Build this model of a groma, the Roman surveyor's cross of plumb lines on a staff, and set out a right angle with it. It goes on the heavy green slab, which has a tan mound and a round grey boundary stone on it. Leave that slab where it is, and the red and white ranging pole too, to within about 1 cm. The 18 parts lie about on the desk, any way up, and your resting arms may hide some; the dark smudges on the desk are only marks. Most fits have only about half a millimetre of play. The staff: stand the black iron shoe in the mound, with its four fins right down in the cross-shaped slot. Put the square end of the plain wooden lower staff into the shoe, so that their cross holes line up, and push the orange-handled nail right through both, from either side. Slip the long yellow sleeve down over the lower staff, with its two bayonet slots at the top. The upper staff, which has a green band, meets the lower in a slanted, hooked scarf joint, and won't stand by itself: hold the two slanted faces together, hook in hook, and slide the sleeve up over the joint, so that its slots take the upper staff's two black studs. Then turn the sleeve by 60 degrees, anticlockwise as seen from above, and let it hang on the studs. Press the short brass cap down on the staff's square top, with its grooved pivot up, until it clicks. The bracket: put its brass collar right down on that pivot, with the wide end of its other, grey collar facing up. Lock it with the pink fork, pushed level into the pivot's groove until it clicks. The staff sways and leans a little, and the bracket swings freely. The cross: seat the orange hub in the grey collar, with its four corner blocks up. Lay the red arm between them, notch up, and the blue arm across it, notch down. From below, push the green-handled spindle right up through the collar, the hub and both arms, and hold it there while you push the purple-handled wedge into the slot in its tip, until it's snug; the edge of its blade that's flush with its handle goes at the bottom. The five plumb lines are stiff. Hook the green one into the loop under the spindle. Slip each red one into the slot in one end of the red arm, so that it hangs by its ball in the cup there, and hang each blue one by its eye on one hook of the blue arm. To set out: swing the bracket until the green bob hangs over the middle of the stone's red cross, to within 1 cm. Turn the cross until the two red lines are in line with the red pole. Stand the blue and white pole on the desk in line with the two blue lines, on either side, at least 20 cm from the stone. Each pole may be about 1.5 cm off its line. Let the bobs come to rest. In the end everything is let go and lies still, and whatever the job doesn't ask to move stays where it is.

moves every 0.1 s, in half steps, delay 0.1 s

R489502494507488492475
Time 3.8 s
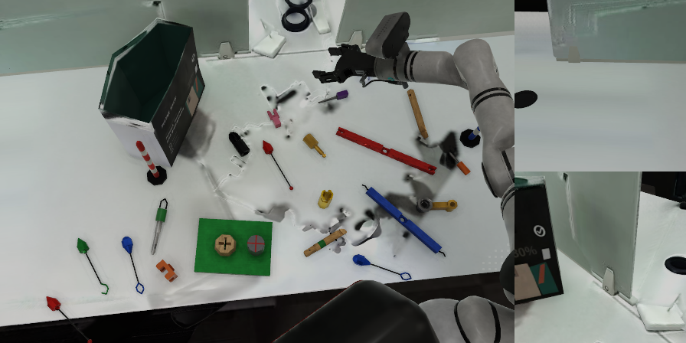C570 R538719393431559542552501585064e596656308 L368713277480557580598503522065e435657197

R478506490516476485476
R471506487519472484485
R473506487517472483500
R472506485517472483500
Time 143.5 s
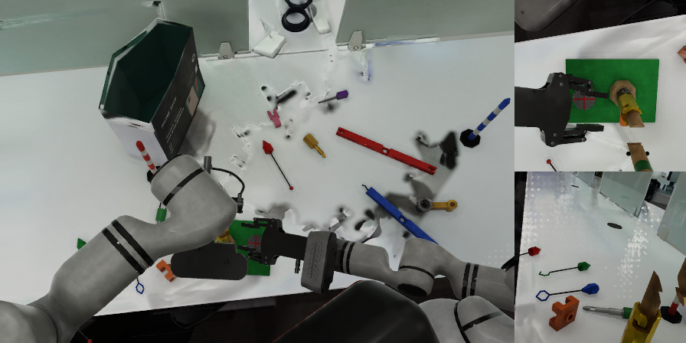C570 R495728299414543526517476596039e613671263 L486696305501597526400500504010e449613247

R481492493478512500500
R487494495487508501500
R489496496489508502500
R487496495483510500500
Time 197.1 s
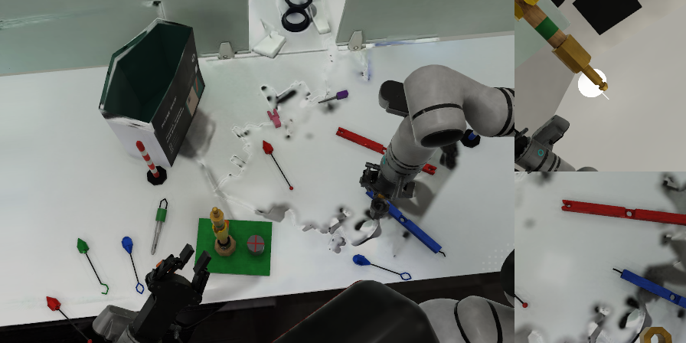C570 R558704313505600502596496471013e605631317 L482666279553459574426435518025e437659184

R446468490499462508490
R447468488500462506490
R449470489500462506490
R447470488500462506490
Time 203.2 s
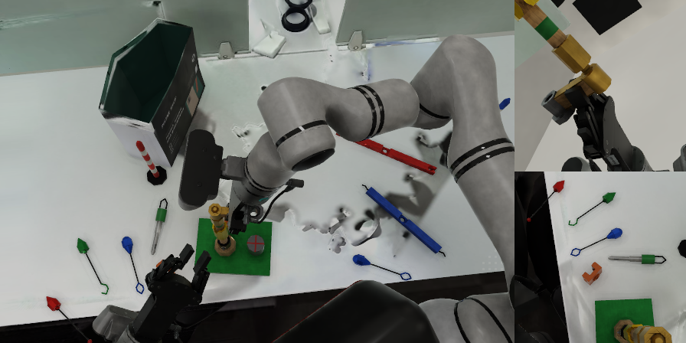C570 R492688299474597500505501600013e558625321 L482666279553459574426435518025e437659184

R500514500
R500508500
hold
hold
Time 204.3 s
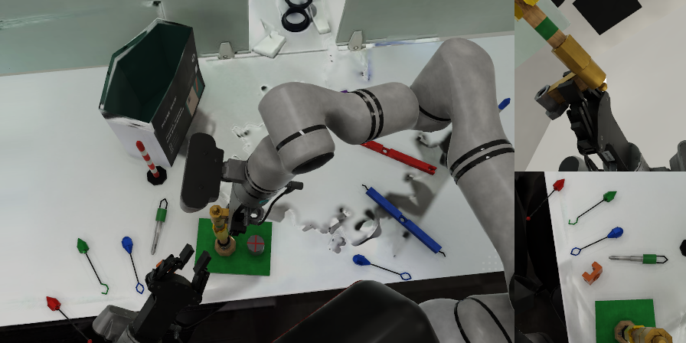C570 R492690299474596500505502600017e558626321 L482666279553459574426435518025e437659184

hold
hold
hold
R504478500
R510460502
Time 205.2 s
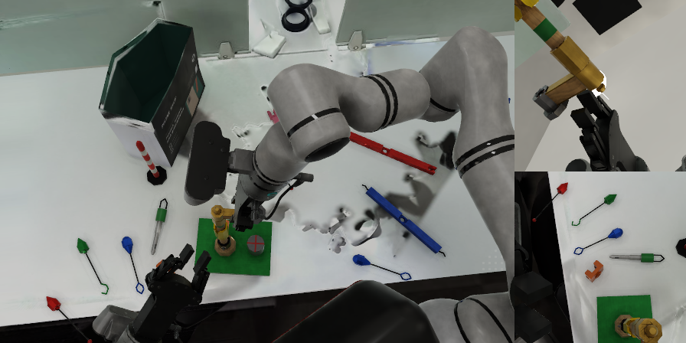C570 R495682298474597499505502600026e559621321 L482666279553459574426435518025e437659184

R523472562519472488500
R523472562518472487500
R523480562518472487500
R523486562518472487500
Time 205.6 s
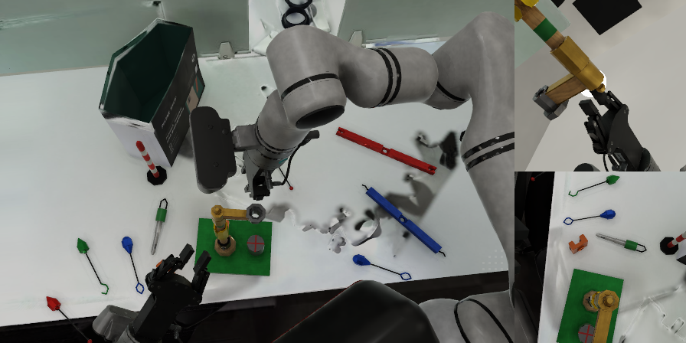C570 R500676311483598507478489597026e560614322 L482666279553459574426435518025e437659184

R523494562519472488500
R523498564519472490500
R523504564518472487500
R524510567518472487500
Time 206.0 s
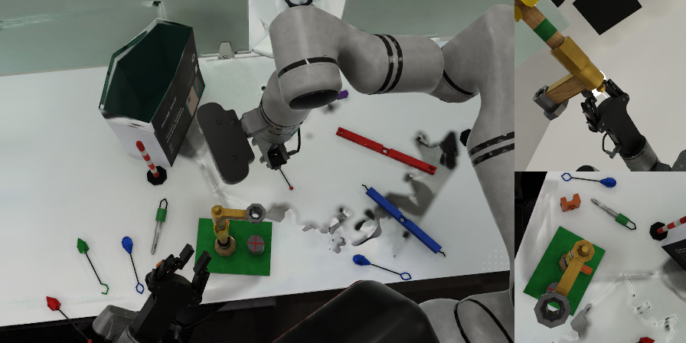C570 R505676324489598517454480587026e562612322 L482666279553459574426435518025e437659184

R521516564517472489500
R521520564519472490500
R519524563519472490500
R518528560517472489500
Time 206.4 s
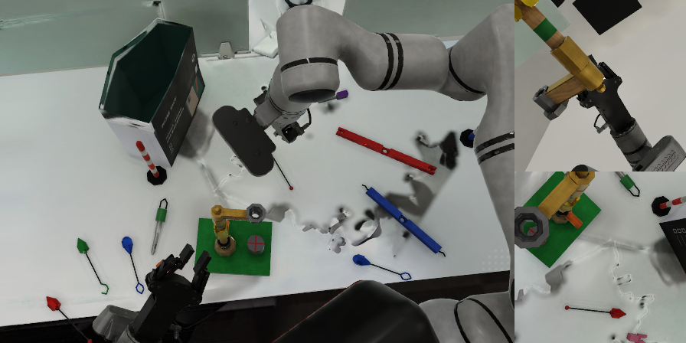C570 R510680337493596528434474571026e566613323 L482666279553459574426435518025e437659184

R516532560518470487500
R515534557518470487500
R514536554519470490500
R512540554519470490500
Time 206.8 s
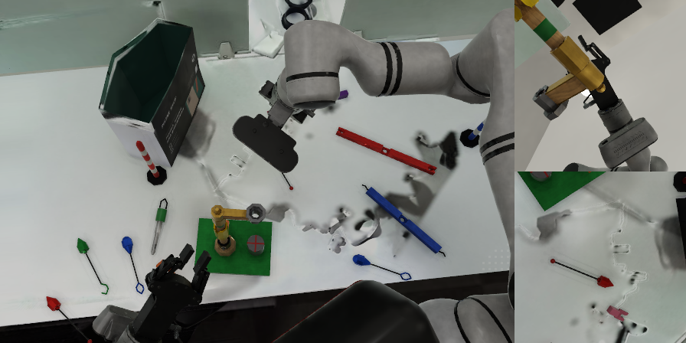C570 R513687350494592539417474549026e570616324 L482666279553459574426435518025e437659184

R511544551518470487500
R508546548517472489500
R503552542517470489500
R501556541517468489500
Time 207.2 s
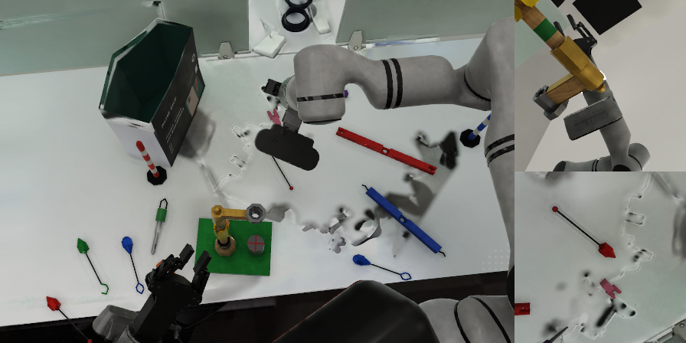C570 R516696361492587549406477526026e574620324 L482666279553459574426435518025e437659184

R499534521508482495500
R499536521508484495500
R494550532514474490500
R501542520509484493500
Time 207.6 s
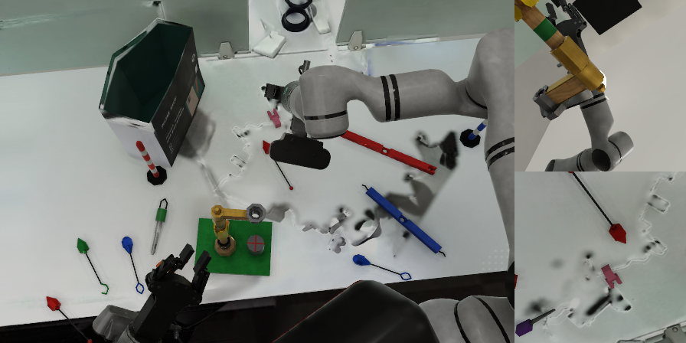C570 R515704366489583555402481509026e576624324 L482666279553459574426435518025e437659184

R494540515510484495500
R491554524514476492500
R498552516510480491500
R492548514509482493500
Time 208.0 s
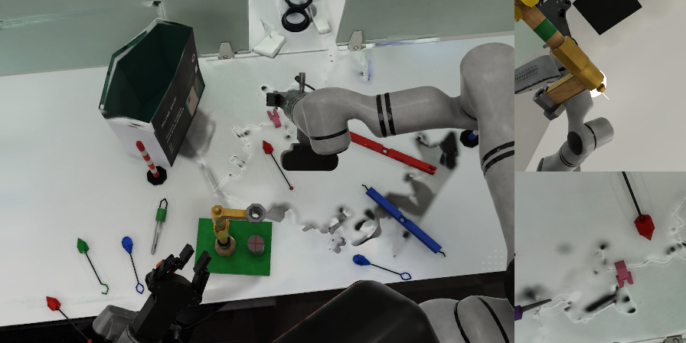C570 R516716372485578561401488491026e576632323 L482666279553459574426435518025e437659184

R490556515511480493500
R493556512511480493500
R492532503506488496500
R494524504503492497500
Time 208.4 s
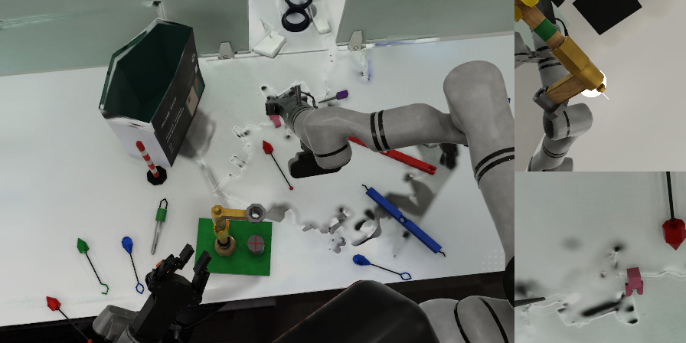C570 R515726375481574564403495477026e576638321 L482666279553459574426435518025e437659184

R493528508505490498500
R495530507505490498500e502528488
R494524504503492497500
R495518502503494499500
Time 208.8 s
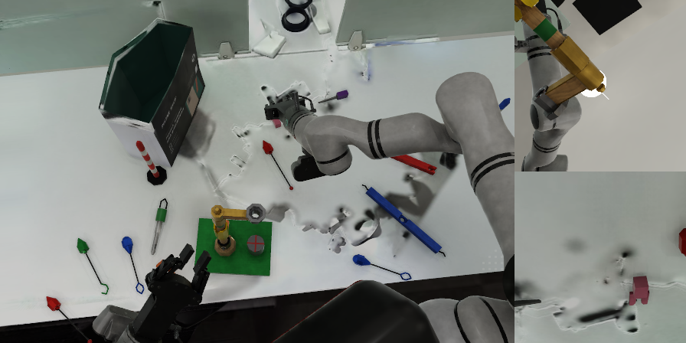C570 R514731376479573565404498471026e575642319 L482666279553459574426435518025e437659184

R495514502503494499500
R499514504503496499500
R497512503503496499500
R497514503503494499500
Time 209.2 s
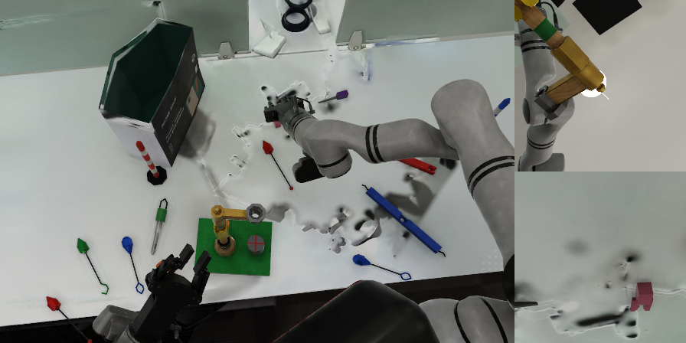C570 R513734377477572566405500467026e575644318 L482666279553459574426435518025e437659184

R497510503e505518491
R499506502e505514493
hold
hold
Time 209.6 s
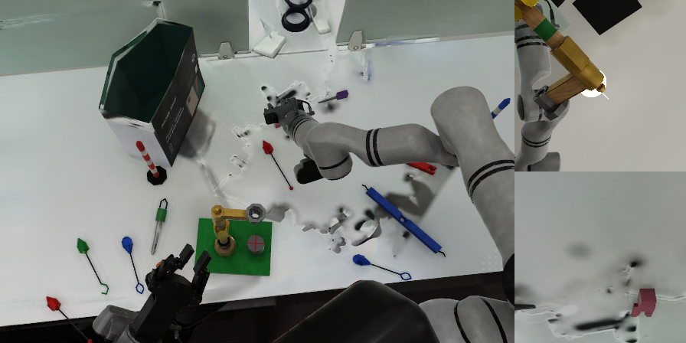C570 R513736377476571566406501465026e575647317 L482666279553459574426435518025e437659184

hold
R504522484
R508542473
R510548468
R506532479
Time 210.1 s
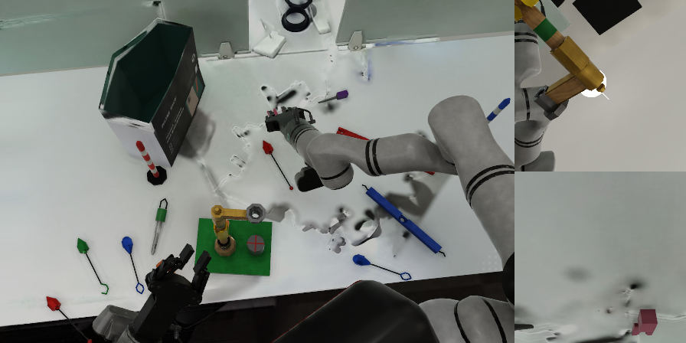C570 R514742374476571566406501465026e575651315 L482666279553459574426435518025e437659184

R500528494
R498526506
R496524505
R495520502
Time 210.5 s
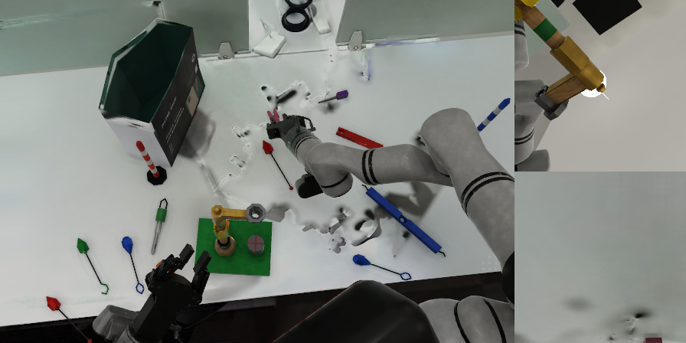C570 R515747374476571566406501465026e574655312 L482666279553459574426435518025e437659184

R495516502
R495512502
R494510504499500502496e497512490
R493508508e495512490
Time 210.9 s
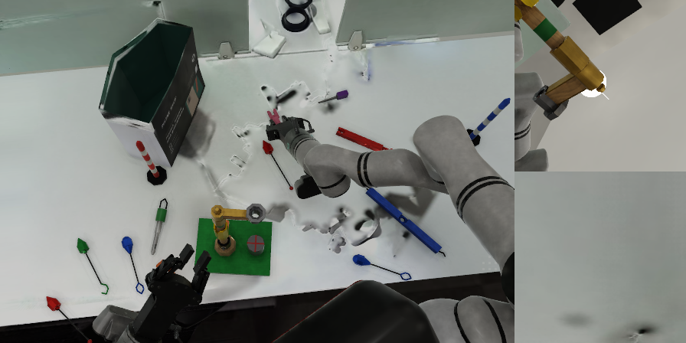C570 R514751374476571566406501465026e572657310 L482666279553459574426435518025e437659184

R497510507
R497504501500500500477
R496500499500500500477
R496498500500500500487
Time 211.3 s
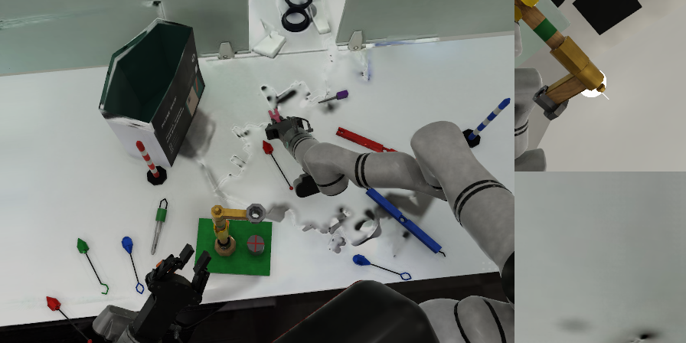C570 R514752375476571566406501465014e571658309 L482666279553459574426435518025e437659184

R497498501500500500487
R497498501500500500488
hold
R499496502
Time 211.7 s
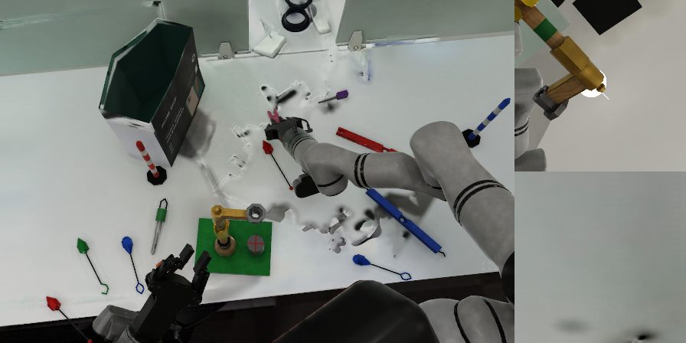C570 R514752375476571566406501465014e571658309 L482666279553459574426435518025e437659184

R499498502
hold
R499498504
R499498502
R497498501
R497498501
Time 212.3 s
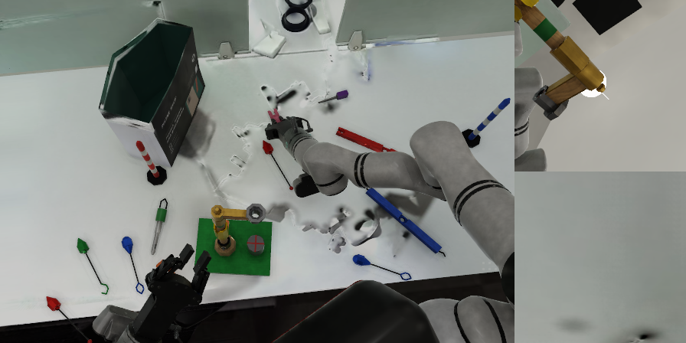C570 R514752375476571566406501465014e572658310 L482666279553459574426435518025e437659184

R497498501
R497498501
R497498501
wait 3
R500468500
R500438500
R505440508
R502440505499504502490 L486496514491496496511
R491434495495504502490 L473494531481492495511
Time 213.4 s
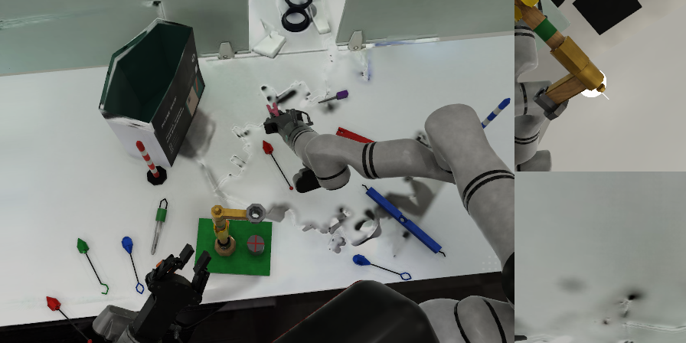C570 R513744375476571566406500465014e575653313 L482666279553459574426435518025e437659184

R487434495497504503490 L469494531481490495507
R484438492494506504490 L470496529482490495500
R477440483489506507490 L470496529481492495500
R471436480488508508490 L469494531480492497500
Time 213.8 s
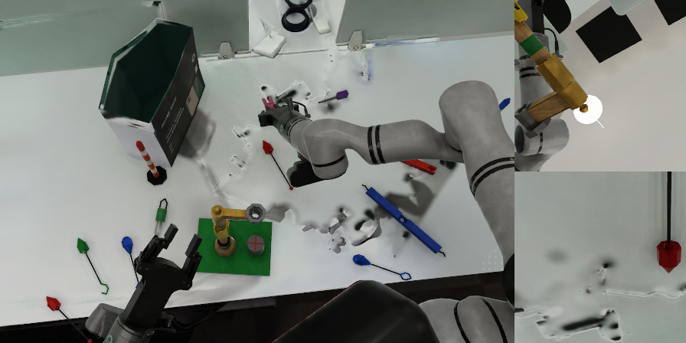C570 R509730371475574562405495468014e576644318 L477665286546469583421442522035e434653181

R474440479487508506490 L471494532480490497500
R471442476487506506490 L471494532481490495500
R469440475489508507490 L469494531481492495500
R469444473489508507490 L469494531480492497500
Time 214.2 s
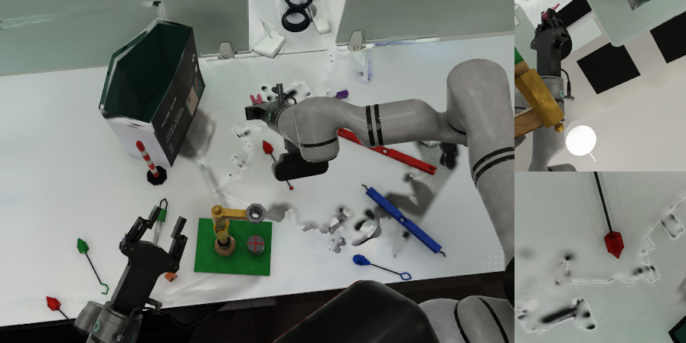C570 R503718366475579556404487475014e574636321 L471664293539480590418449525035e431647178

R466444470486508508490 L471492532482492497500
R469446469486508508490 L472494530481492495500
R468446466486508508490 L483496517488494498500
R469448465487508506490 L496498505
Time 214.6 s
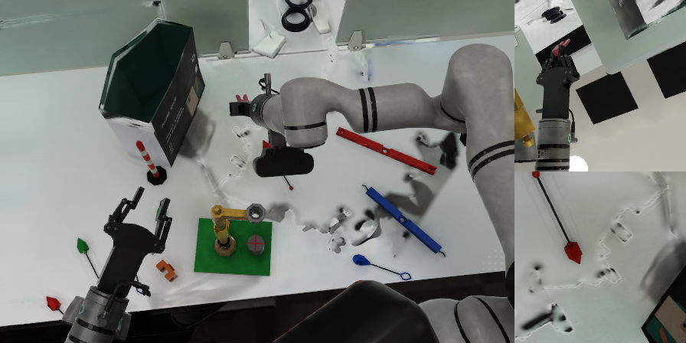C570 R495706359473583549404479482014e569630323 L465662299534490594414455526035e428642178

R467448464487508506490
R467450462486508508490
R470452461486508508490
R472452461487508506490
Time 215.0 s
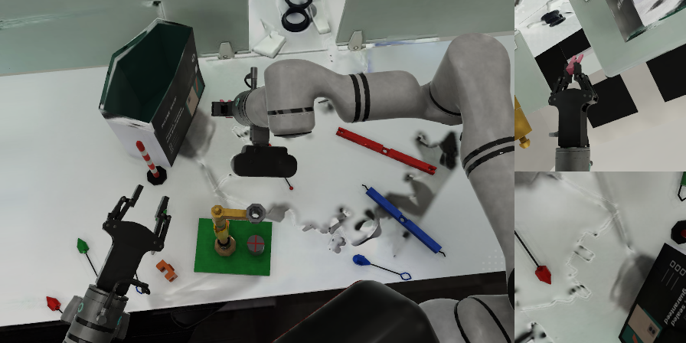C570 R488696351471586542404472490014e564625322 L465662299533491594415455526035e428641178

R471454457486508508490
R473454453486508508490
R475456454487508506490
R474458451486508508490
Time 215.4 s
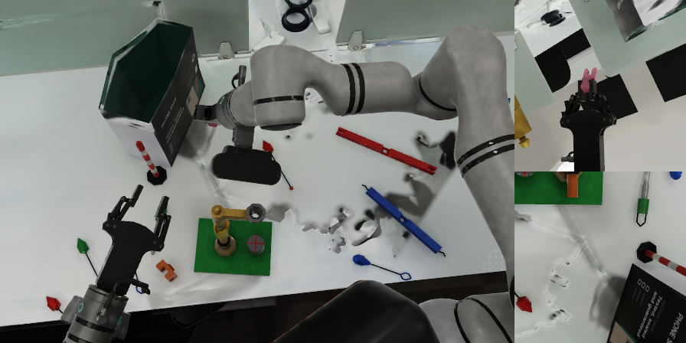C570 R482686341468588534406467500014e559620322 L465662299533491594414455526035e428641178

R473462447486508508490
R476466444486508508490
R476470440484508509490
R479476436485506507490
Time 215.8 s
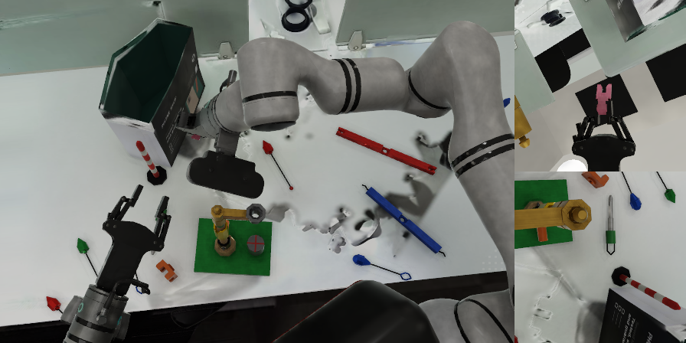C570 R476678331465589527409461510014e555617320 L465662299533491594414455526035e428641178

R482478440485506507490
R490486460490504505490
R492494469492504503490
R494498466492504503490
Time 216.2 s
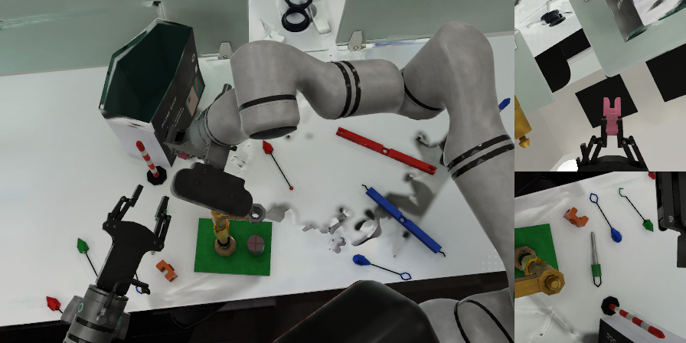C570 R473674320461590520411458519014e552616319 L465662299533491594414455526035e428641178

R494498466492502503490
R495498473495502502490
R495498479495502502490
R496500481
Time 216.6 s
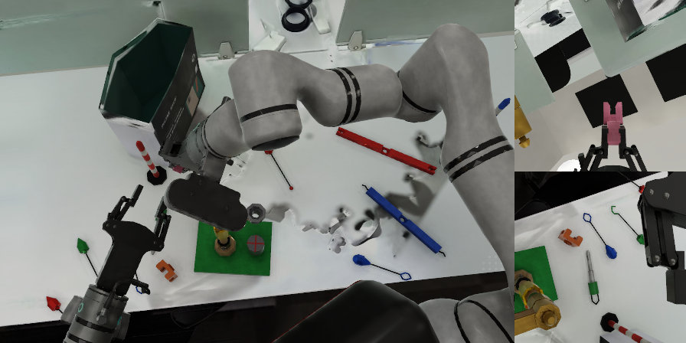C570 R471674314459590517413456523014e551616318 L465662299533491594414455526035e428641178

R497500484497502501490
R497500484497502501490
R499500485497502501490
R499498485497502501490
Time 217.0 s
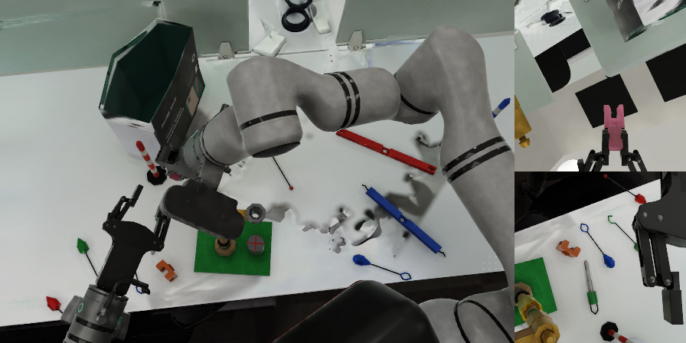C570 R471673311458590515414456526014e550616318 L465662299533491594414455526035e428641178

R499500491
hold
hold
hold
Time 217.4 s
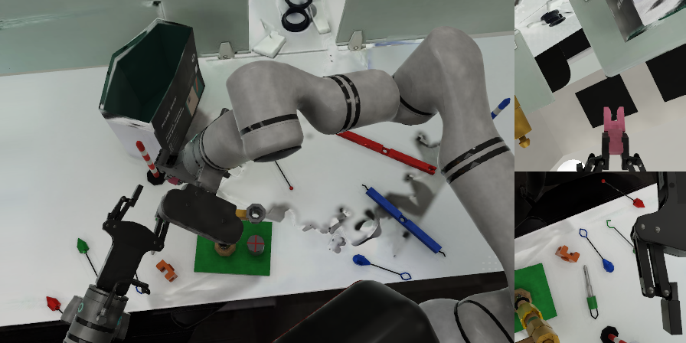C570 R470673310458590514415455527014e550617318 L465662299533491594414455526035e428642179

hold
L504524517
L511548532
L518554537
L515532527
L515520527
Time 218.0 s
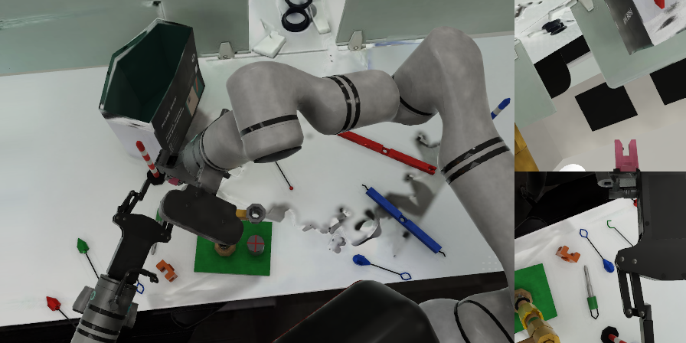C570 R470673310458590514414455527014e550617318 L466671305533492594414455526035e430648184

L516516532
L516514530
L513512522
L510510519
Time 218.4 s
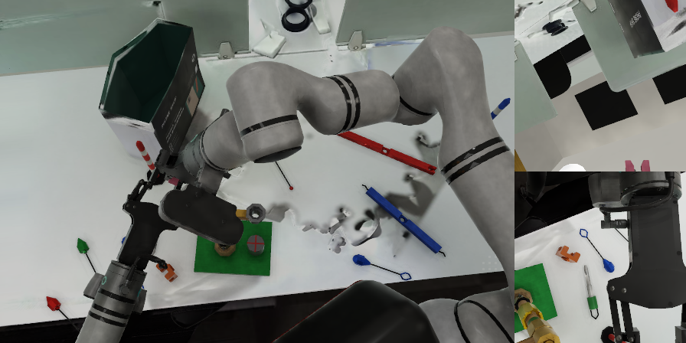C570 R470673310458590514414455527014e550617318 L468674310533491594414455526035e431652189

L509510516
L507506509
L507504509
L508502514
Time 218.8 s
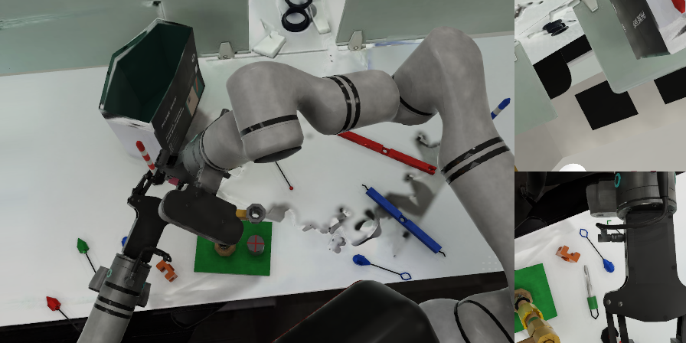C570 R470673310458590514414455527014e550617318 L469675313533491594414455526035e432654192

L507500515
L506498513
L503500508500502500464
L503500503500502500464
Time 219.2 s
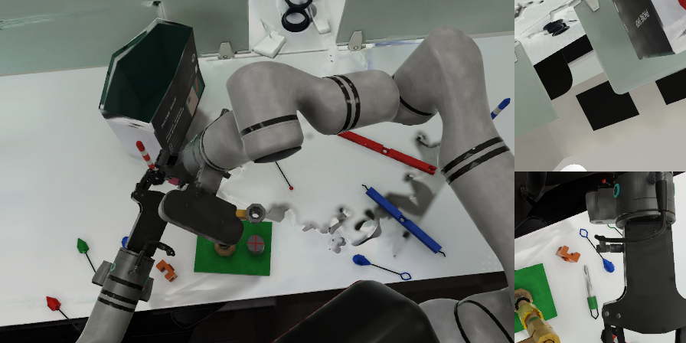C570 R470673310458589515415455526014e550617318 L470675315533491594414455526029e433654194

L502500501502500501478
L500500500502500501480
L502500501500500500480
L500500500500500500480
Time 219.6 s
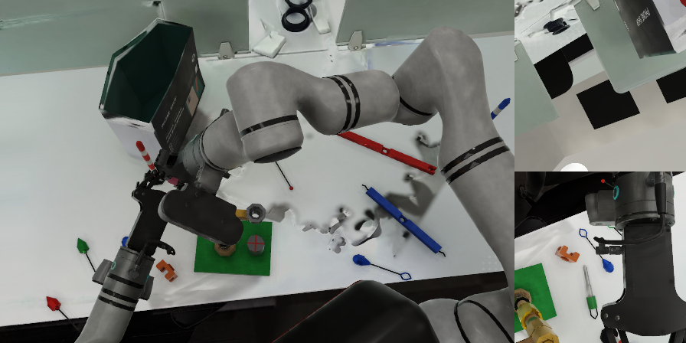C570 R470673310458589515415455526014e550617318 L470675315534491594415455526021e433654194

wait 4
R500498500500500500516
R500498500500500500516
R500500500500500500513
hold
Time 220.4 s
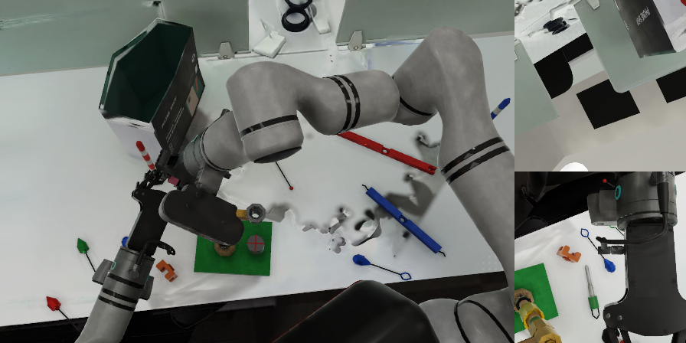C570 R471673310458590514414456527027e550617318 L470675315534491594415455526021e433654194

hold
hold
R507480498
R515462495
R517452494
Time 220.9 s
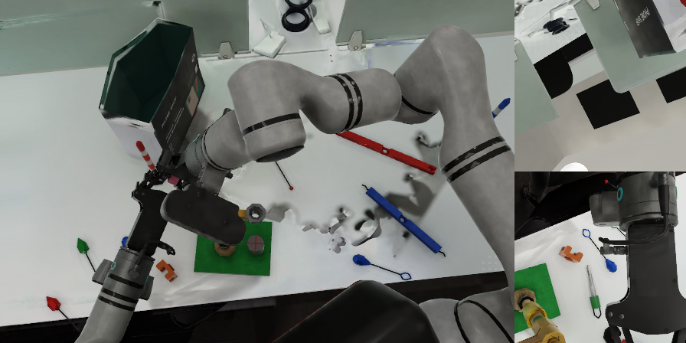C570 R472671309459590514414456527028e551616318 L470675315534491594415455526021e433654194

R519454494
R532476489500498504500
R545500483501496509500
R536514501501492520500
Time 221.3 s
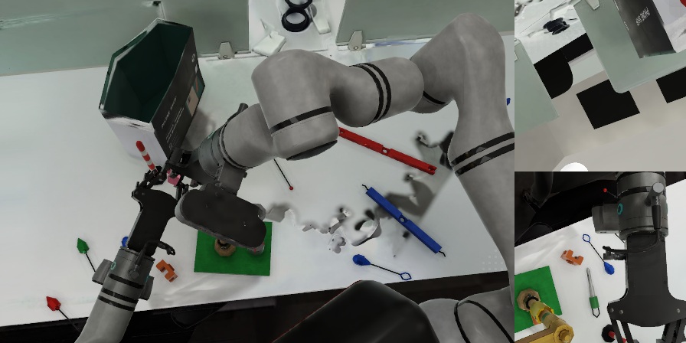C570 R477665306456589514415454525028e555613320 L470675315534491594415455526021e433654194

R516510521501490532500
R507510533501490537500
R503510531501490537500
R503510531501490537500
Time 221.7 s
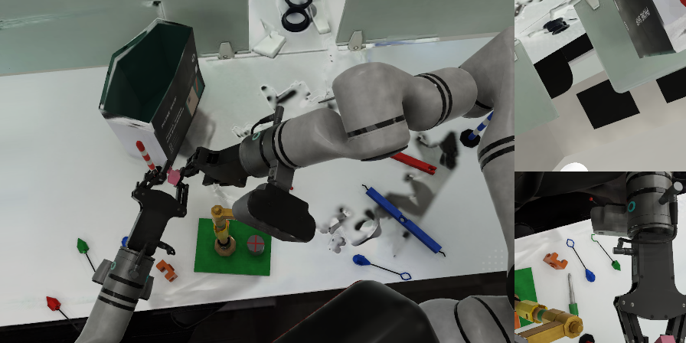C570 R480667309436576510425436517028e575626323 L470675315534491594415455526021e433654194

R503510531501490537500
R501510530499490536500
R502510529497490535500
R501508530497490537500
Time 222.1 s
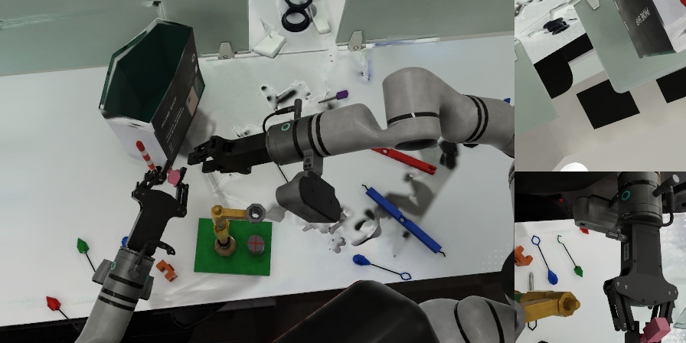C570 R480669315418557504444418507028e595642316 L470675315534491594415455526021e433654194

R501508530497490537500
R501508530495492536500
R502510529492492538500
R501504526491492535500
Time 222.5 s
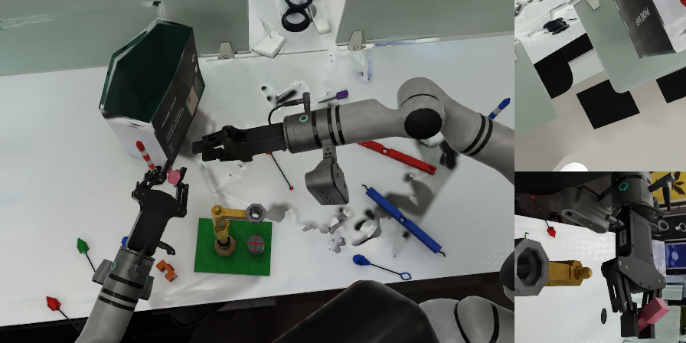C570 R480671321406533495467406499028e605654305 L470675315534491594415455526021e433654194

R500504517491492529500
R498500510493492523500
R498500506495496513500
R498498506498496512500
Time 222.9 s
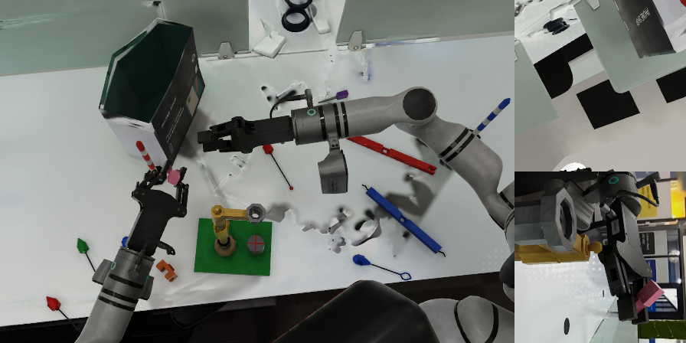C570 R481672324402515489485401500028e599665298 L470675315534491594415455526021e433654194

R498498510500494517500
R497502514497494518500
R496500509497492518500
R498498506498496512500
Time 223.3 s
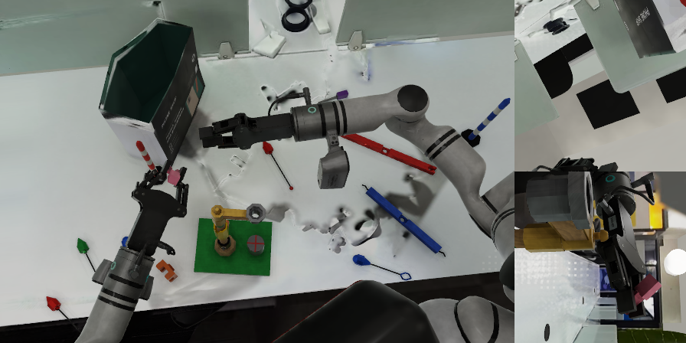C570 R481673327401504485496400499028e594668297 L470675315534491594415455526021e433654194

R497496501
R498496499
hold
hold
